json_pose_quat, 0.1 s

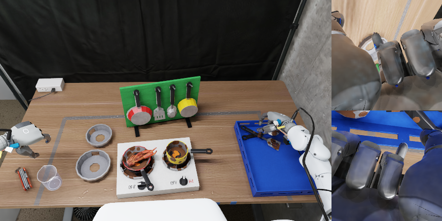R 611 -468 81, 19 27 -95, -86 50 -3, 24, tips -62 -146 232, -58 -178 232, -30 -144 134, -9 -147 130, 10 -154 122. L 483 483 158, 28 20 -94, 87 -46 17, 50, tips -66 139 226, -65 199 226, -30 153 127, -9 155 123, 10 161 115. Camera -88 3 1013, 66 -3 -75, -4 -100 0
{"right": {"position": [0.611, -0.468, 0.081], "rotation": [0.149, -0.493, 0.854, 0.069], "gripper": 0.024, "thumb": [-0.062, -0.146, 0.232], "index": [-0.058, -0.178, 0.232], "middle": [-0.030, -0.144, 0.134], "ring": [-0.009, -0.147, 0.130], "little": [0.010, -0.154, 0.122]}, "left": {"position": [0.483, 0.483, 0.158], "rotation": [0.009, -0.837, -0.519, -0.175], "gripper": 0.050, "thumb": [-0.066, 0.139, 0.226], "index": [-0.065, 0.199, 0.226], "middle": [-0.030, 0.153, 0.127], "ring": [-0.009, 0.155, 0.123], "little": [0.010, 0.161, 0.115]}}

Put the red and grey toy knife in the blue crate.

{"right": {"rotation": [0.149, -0.493, 0.855, 0.069], "gripper": 0.027, "thumb": [-0.061, -0.147, 0.231], "index": [-0.057, -0.177, 0.232]}, "left": {"position": [0.461, 0.540, 0.145], "rotation": [0.031, -0.849, -0.491, -0.192], "gripper": 0.052, "index": [-0.064, 0.198, 0.226], "ring": [-0.009, 0.155, 0.124]}}
